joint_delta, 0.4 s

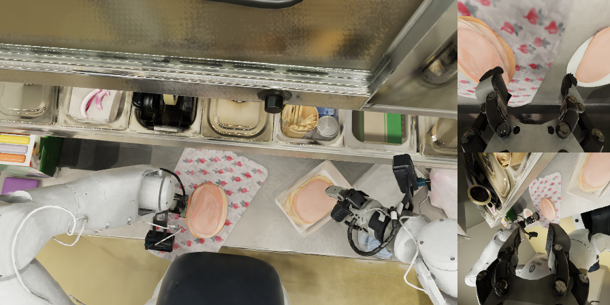R joints -53 33 96 -125 113 56 29, 315 -216 356, 45 50 -74, -49 -55 -67, 44. L joints 121 70 -118 -123 96 -29 23, 311 159 61, 0 -2 -100, 4 100 -2, 88. Camera 184 -18 1118, 26 2 -96, 8 -100 0

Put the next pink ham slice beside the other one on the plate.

R500500500500500500500501 L533570409532399448462501
